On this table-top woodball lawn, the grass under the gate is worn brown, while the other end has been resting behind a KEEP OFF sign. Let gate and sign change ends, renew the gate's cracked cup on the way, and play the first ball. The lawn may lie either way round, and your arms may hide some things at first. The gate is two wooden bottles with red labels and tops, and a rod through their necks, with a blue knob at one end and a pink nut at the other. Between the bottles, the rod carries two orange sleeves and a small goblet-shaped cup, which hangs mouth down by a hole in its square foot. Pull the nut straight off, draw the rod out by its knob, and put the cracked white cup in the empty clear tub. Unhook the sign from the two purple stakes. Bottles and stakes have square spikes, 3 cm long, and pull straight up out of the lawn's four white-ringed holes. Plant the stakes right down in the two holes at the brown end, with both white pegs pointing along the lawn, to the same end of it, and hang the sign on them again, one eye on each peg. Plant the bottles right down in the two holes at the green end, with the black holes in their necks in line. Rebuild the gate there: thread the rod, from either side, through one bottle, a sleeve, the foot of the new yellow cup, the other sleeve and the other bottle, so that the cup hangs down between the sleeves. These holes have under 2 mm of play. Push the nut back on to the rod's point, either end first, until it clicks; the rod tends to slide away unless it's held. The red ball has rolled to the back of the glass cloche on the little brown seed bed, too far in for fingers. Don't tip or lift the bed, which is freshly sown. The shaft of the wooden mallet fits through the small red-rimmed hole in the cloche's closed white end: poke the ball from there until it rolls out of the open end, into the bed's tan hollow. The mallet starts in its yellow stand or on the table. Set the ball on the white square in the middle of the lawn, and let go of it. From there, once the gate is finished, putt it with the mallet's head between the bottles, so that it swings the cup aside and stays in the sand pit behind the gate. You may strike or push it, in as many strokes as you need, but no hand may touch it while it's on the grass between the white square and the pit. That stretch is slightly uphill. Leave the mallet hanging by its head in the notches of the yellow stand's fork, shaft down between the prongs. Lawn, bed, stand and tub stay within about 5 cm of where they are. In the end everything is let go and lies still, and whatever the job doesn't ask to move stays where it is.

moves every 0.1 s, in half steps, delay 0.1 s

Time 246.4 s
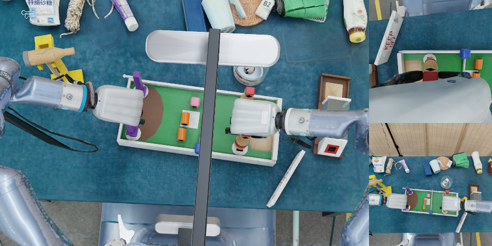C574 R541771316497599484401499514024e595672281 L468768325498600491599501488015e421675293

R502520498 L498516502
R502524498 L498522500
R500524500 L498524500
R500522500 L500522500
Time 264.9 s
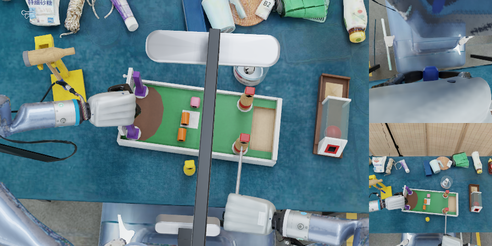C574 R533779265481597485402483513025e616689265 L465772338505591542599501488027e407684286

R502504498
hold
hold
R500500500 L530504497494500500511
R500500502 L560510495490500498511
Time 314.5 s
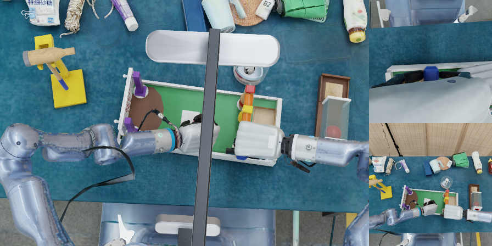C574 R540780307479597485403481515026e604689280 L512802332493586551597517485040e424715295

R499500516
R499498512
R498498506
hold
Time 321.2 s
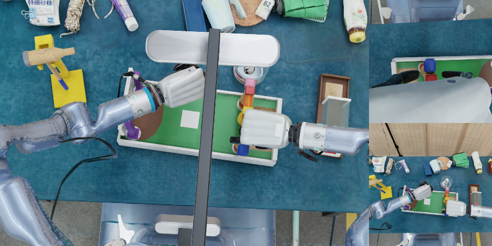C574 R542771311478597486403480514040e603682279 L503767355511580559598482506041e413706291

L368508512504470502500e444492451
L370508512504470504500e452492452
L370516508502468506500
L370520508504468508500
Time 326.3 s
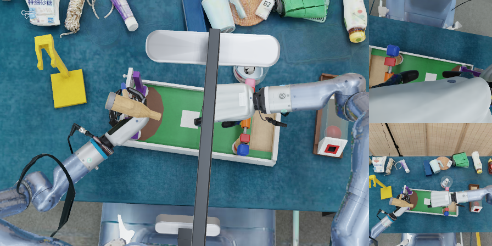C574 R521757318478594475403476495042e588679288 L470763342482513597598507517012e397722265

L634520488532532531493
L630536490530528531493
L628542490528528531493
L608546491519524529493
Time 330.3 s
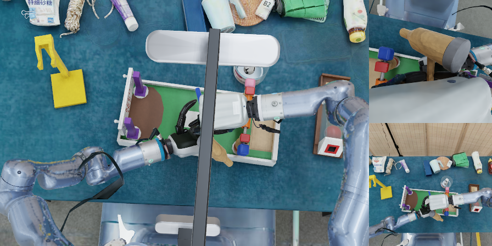C574 R519765316480594473403477493012e587685290 L514778338518480596589544492035e419734281

L486526459
L488522461
R523496487510500496495 L495512478
R547492478520500493495 L500504490
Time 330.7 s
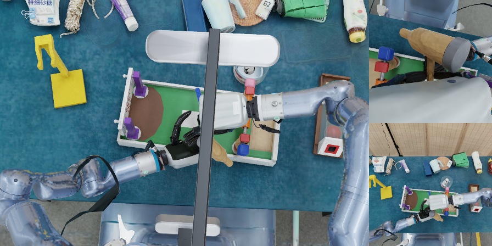C574 R519765316480595475403477492012e588684289 L511782332518480596589545492035e417736277

R584490458528502491495
R606492449535504486495
R615506436533508484495
R613520434533510482495
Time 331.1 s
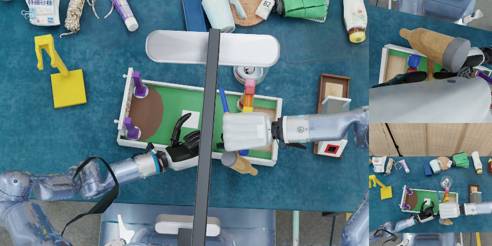C574 R535764308487599499402487488011e598674280 L511782331518480596589545492035e417737277

R609540429525512481495
R603550427519514481495
R599560429515514481495
R595566427511516481495
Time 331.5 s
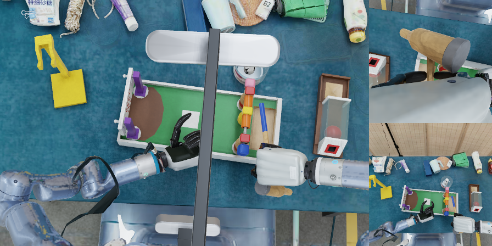C574 R557772295501598520400503493011e609671266 L511782331518480596589545492035e417737277

R593570429507516480495
R589572428503516478495
R587574430501516476495
R589574430499518476495
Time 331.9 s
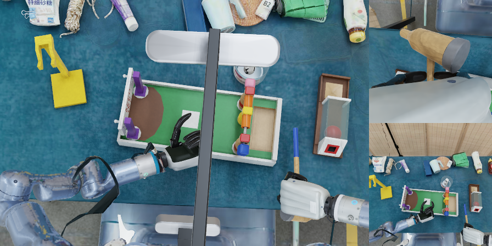C574 R575786282519595526402518503011e617677256 L511782331518480596589545492035e417737277

R581566436495516476495
R575560442493514476495
R554544463495510482495
R541534474495508488495
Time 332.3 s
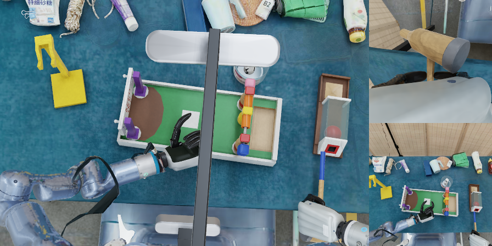C574 R591798270536591522407535512011e621683249 L511782331518480596589545492035e417737277

R522522501500504494495
R515518519
R505510520
R500504508
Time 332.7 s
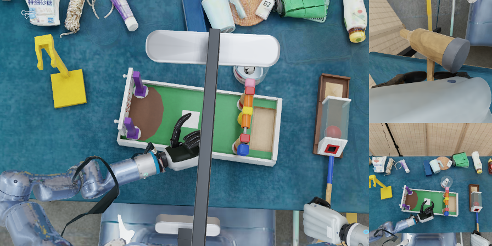C574 R595802271541589520409539514011e622686248 L511782331518480596589545492035e417737277

hold
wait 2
R500502506498500500495
R500504510
R501502518
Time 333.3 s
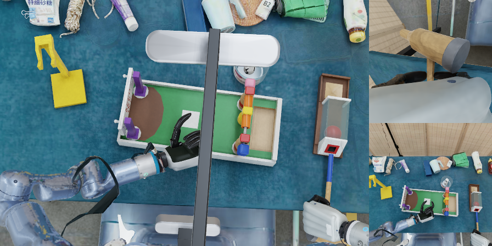C574 R595803272541589519409539513011e621686249 L511782331518480596589545492035e417737277

R503502518
R505500520
R505500518
R503500518
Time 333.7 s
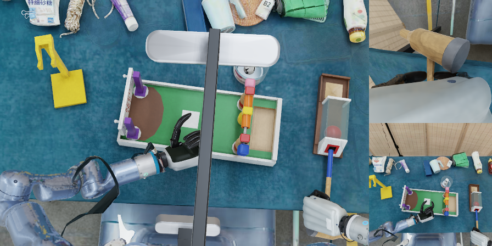C574 R596803275541589519409539513011e621686251 L511782331518480596589545492035e417737277

R503500516
R503500514
R500500508
R500500504
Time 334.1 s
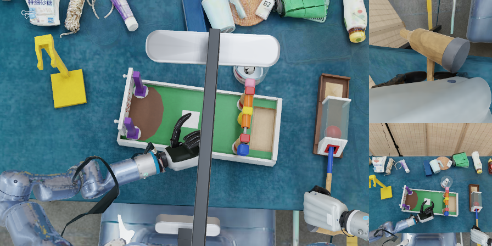C574 R596803277541589519409539513011e620686253 L511782331518480596589545492035e417737277

hold
hold
R506500532
R509500560
R512498578
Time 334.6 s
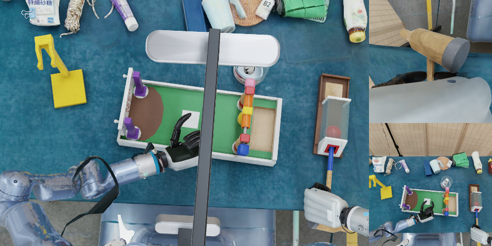C574 R597803281541590518409539514011e620686255 L511782331518480596589545492035e417737277

R512500578
R511500572
R509500560
R506500546
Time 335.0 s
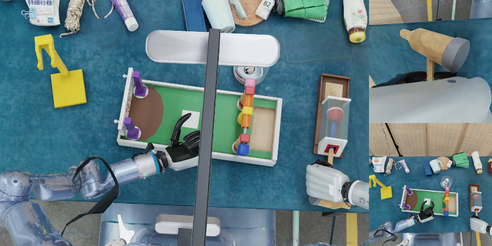C574 R599803295541589519409539514011e617687262 L511782331518480596589545492035e417737277

R503500524
R503500520
R503500522
R503500524
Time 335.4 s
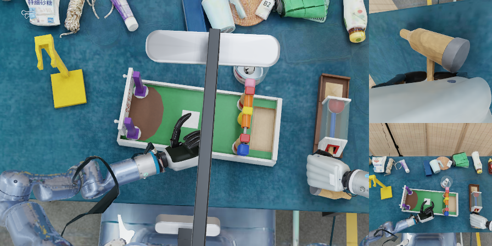C574 R600803301541589519409539514011e615688265 L511782331518480596589545492035e417737277

R503500518
R503500514
R503500516
R503500516
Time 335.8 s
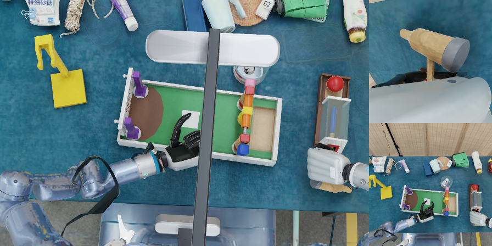C574 R600803305541589519409539514011e615689266 L511782331518480596589545492035e417737277

R503500514
R500500508
hold
hold
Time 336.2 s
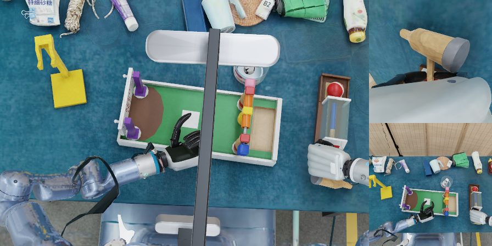C574 R601803307541589519409539514011e614689267 L511782331518480596589545492036e417737277

hold
hold
hold
hold
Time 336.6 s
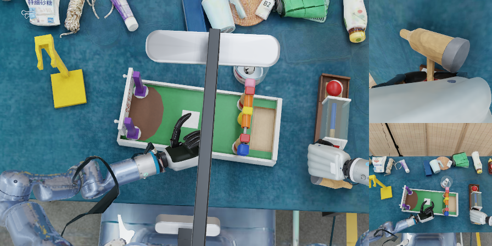C574 R601803307541589519409539514011e614689267 L511782331518480596589545492036e417737277

hold
hold
hold
hold
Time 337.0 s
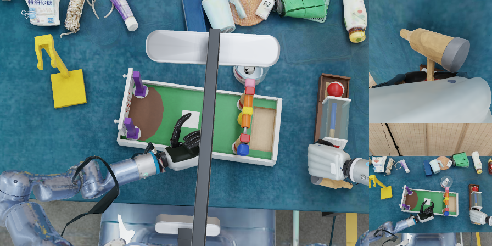C574 R601803307541589519409539514011e614689267 L511782331518480596589545492036e417736277

hold
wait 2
R494500468 L502494504484502491508
R491500438 L504490508469502481508
R483500399 L506480510459502476506
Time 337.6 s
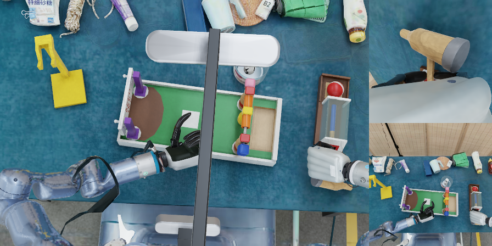C574 R600803304541589520409539513011e615688265 L511782332518488598591540488039e417735278

R482498381 L508480510451502474500
R482500379496506502495 L509474512451502472500
R485500393496506502495 L509474512451502472500
R492498422 L509472512451504472500
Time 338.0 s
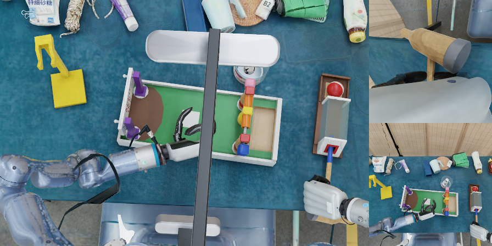C574 R596803282540589520409539512011e619686256 L513778334520519596596514477040e417729284

R497500444 L509470512453504472500
R496492462 L509468512453502472500
R492486466500502502495 L509466512451502472500
R476476491501504514495 L511462512451504472500
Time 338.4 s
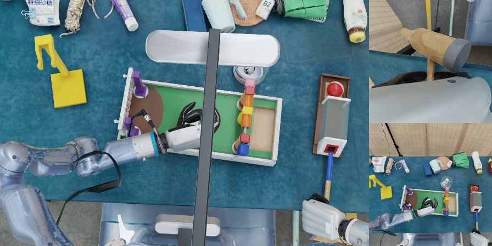C574 R594802271540590519408538513011e621686250 L515772335529548583596485475040e418722289

R461470512501504524495 L511462512451504472500
R438452539504504538495 L509460514451502472500
R422442550502504546495 L507458516451502472500
R413436562505504552495 L509452518451502472500
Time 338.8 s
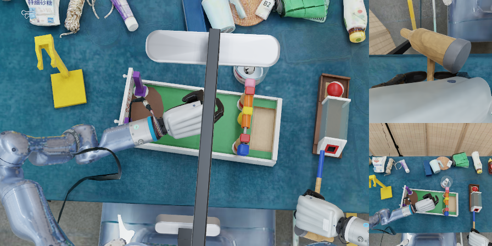C574 R584795275521596518403518517011e621686251 L517765337543569559589458484040e419717292

R413436568507502554495 L509450518451502474500
R415436570507502556495 L509448520451502474500
R415436572505500556495 L509448520453504472500
R416436576505500556495 L509458520461502478500
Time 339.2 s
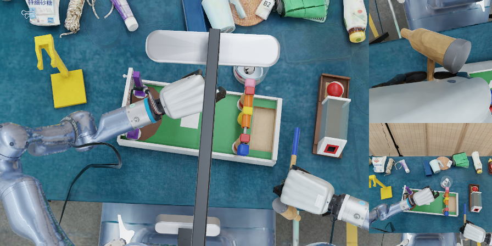C574 R566782287483597519404479519011e620693256 L519756340559576529579438502040e420711294

R416434578507498556495 L509466518469502483500
R416434576505498556495 L515488511481500489500
R415436574503496556495 L517508511492498496500
R417438572503494556495 L514510503
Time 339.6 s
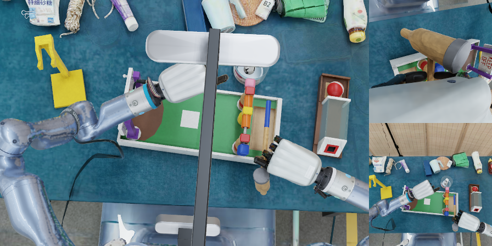C574 R549768302446582519420443518011e616706263 L521751342567573515572432514040e422710296

R419438568503494554495 L504504502
R429446558500496544495
R438456547500496536495
R458470534501498526495
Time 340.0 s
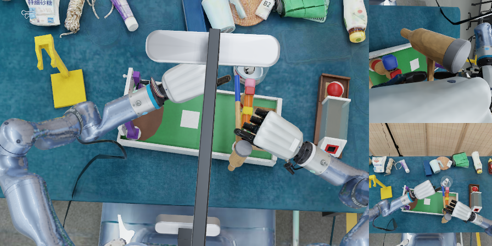C574 R534757314421559516443419515011e607721269 L522752343567573514572432515040e423711296

R471478523501500518495
R489488513500500510495
R498496506
R502500504
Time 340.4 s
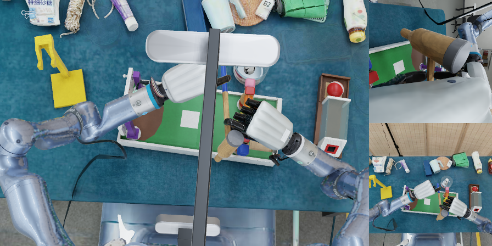C574 R528753318414550514452413514011e602726272 L522752343567573514572432515040e423711296

R502498504
R502498504
R502498504
R502498504
R502498504
R502500504
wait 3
L512520503498500504500
L524540507496500506500
L528540503496500506500
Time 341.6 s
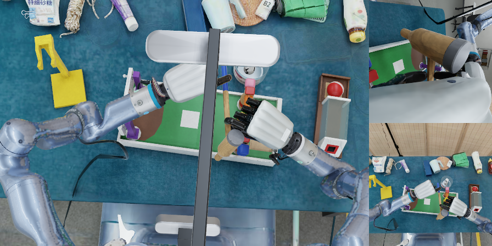C574 R529753318414549515452413514011e602726272 L523754344566574513573433516040e424712296

L524528501
L512512501500500502460
L504504500500502500460
L500498500502502500480
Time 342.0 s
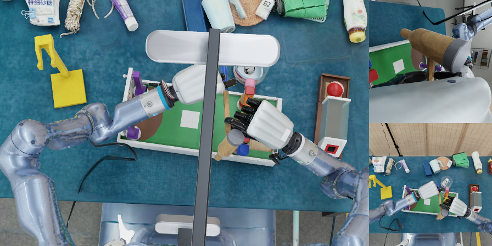C574 R529753318414549515452413514011e602726272 L527759344564576512574435517017e428715297

L500498500502500500494
L500498500502500500493
L502500498500500500493
hold
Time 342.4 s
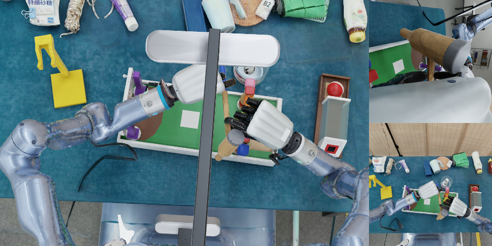C574 R529753318414549515452413514011e601726272 L527759344564576512574435517012e428715297

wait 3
R500500500500500500536
R500500500500500500536
R500500500500500500523
R500500500500500498506
hold
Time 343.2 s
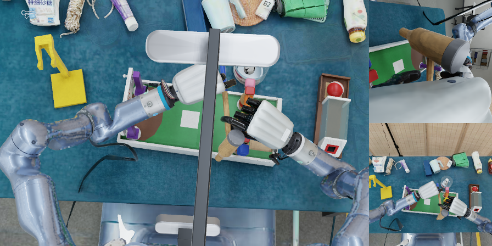C574 R529753318414549515452413514035e602726272 L527759344564576512574435517012e428715297

hold
hold
R520490495
R538478492
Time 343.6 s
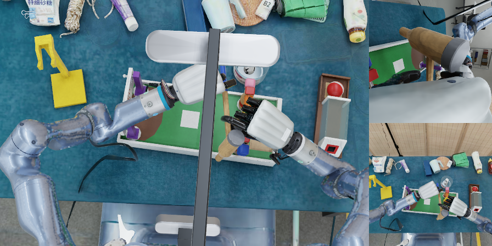C574 R529753318415550515452413514035e602725271 L527759344564576512574435517012e428715297

R548480498496506500526
R544492504494510500526
R547518530486524501515
R551538554478538501505
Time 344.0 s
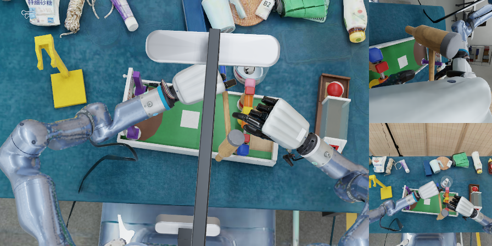C574 R538750319416550519453414519057e607722269 L527759344564576512574435517012e428715297

R557550567472548501500
R562550571470552503500
R570546573468552506500
R571542571466552508500
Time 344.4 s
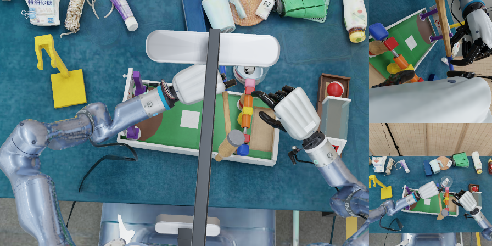C574 R550760333424555536465420549057e610723263 L527759344564576512574435517012e428715297

R575538566466552510500
R573534561467550512500
R575532556465548512500
R573532553465548512500
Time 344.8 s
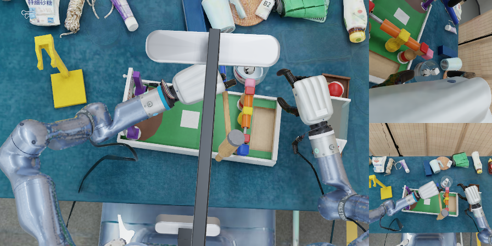C574 R565768346437561548492434574057e612722260 L527759344564576512574435517012e428715297

R572532547465548512500
R568530541465546514500
R566528535465546514500
R564528531465546514500
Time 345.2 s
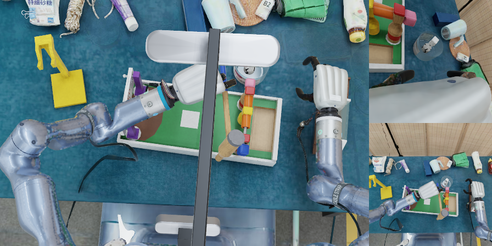C574 R581775355451571551524455586057e613719262 L527759344564576512574435517012e428715297

R559530523465546514500
R559530519465544512500
R559532511465544512500
R563532509465546512500
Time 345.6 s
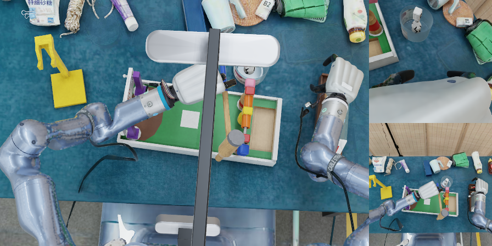C574 R594783359461581545554481582058e609715270 L527759344564576512574435517012e428715297

R558536499462546510500
R556538491462546510500
R547538488466544510500
R543538488468540510500
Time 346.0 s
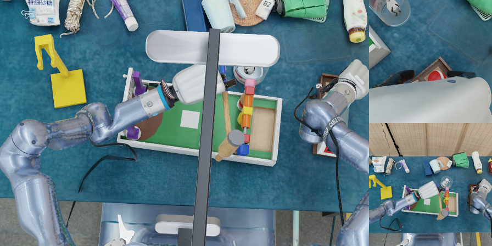C574 R606791357468589532578505563058e602711279 L527759344564576512574435517012e428715297

R532528490476530507500
R522520495486522505500
R508512498494510502500
R500506500
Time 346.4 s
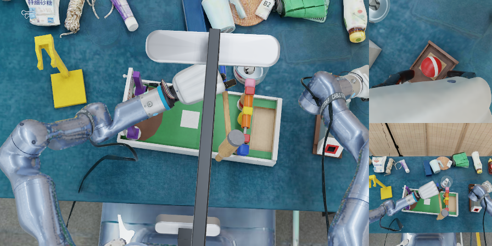C574 R612796355470593523587516546058e594712285 L527759344564576512574435517012e428715297

hold
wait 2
R492524504
R485544511498502502500
R483546511
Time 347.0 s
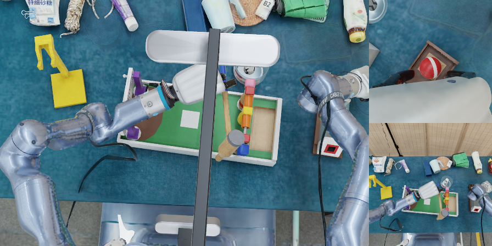C574 R612799356470592523588517545058e592714286 L527759344564576512574435517012e428715297

R486536509
R496518502
R500506500
hold
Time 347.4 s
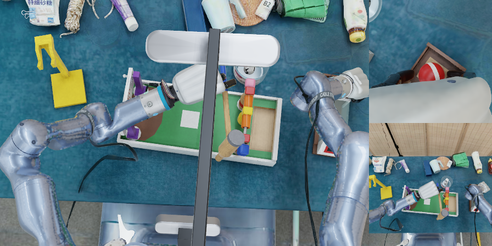C574 R610804358469592523588518544058e587718287 L527759344564576512574435517012e428715297

hold
R500502500500500498460 L464496506498498498493
R500502500500500498460 L430492509494494494493
R500500500500500500462 L389488515492488490493
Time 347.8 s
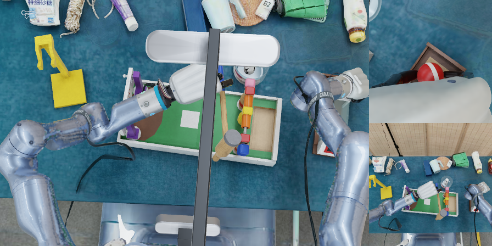C574 R610805357470593523588518544044e586719287 L523758344565575512573434518012e426714296

R502500500500500500463 L368484512487486489493
R502500500500500500463 L369484514487484489493
R500500500500500500463 L380484512490484490493
R500476500 L416490504492488492493
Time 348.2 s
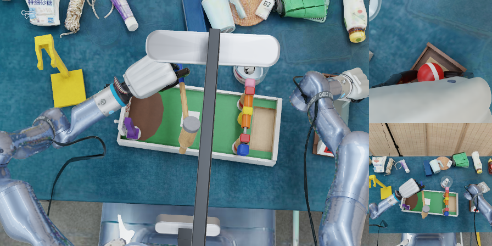C574 R609805358470593523588518544044e587718287 L499755347570571512565430530012e413712290

R502452500 L440494503496490494493
R492436502502496500490 L472498499498496496493
R480438501502492500490 L488500501
R440438503500482500490
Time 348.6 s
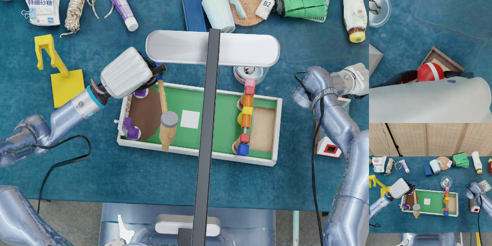C574 R608796358469592522587518546044e590713287 L489754348571569514561429535012e408711286

R410434504500474498490
R388430509502466500490
R384430510502464500490
R384434504500462500490
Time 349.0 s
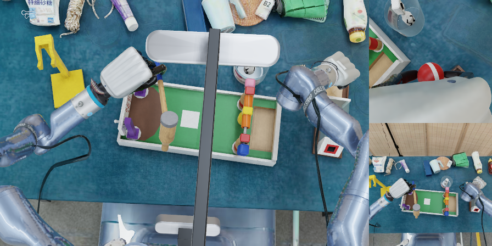C574 R589784359466593516577518562044e591705288 L489754348572568514561429535012e408711286

R378438502500460500490
R378446496502458500490
R376452494502456500490
R373466486500452500490
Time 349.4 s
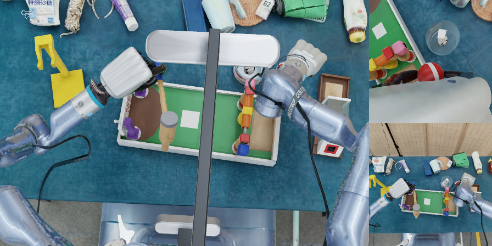C574 R565772358463593506556518581044e588699291 L489754348572568514561429535012e408711286

R369478480502450500490
R370502468500450500490
R374522460500450500490
R383546450500454500490
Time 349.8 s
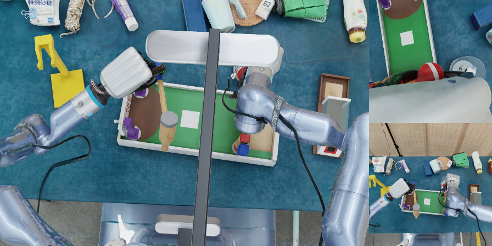C574 R540770354463593493526517595044e583697293 L489754348572568514561429535012e408711286

R389560443500458500490
R397574439498464500490
R405578439498470500490
R423574446498476500490
